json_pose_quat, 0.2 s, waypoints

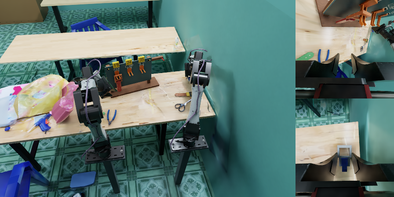R 546 -397 39, 68 -3 -73, -7 -100 -3, 50. L 332 169 152, 57 -51 -64, 9 -74 67, 42. Camera -539 74 974, 69 -10 -72, -14 -99 0
{"right": {"position": [0.546, -0.397, 0.039], "rotation": [0.002, 0.929, -0.038, 0.368], "gripper": 0.050}, "left": {"position": [0.332, 0.169, 0.152], "rotation": [0.330, 0.894, 0.148, 0.265], "gripper": 0.042}}

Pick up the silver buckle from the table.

{"right": {"position": [0.536, -0.343, 0.085], "rotation": [-0.060, 0.899, -0.073, 0.427], "gripper": 0.037}, "left": {"position": [0.332, 0.107, 0.187], "rotation": [0.536, 0.788, 0.226, 0.202], "gripper": 0.055}}
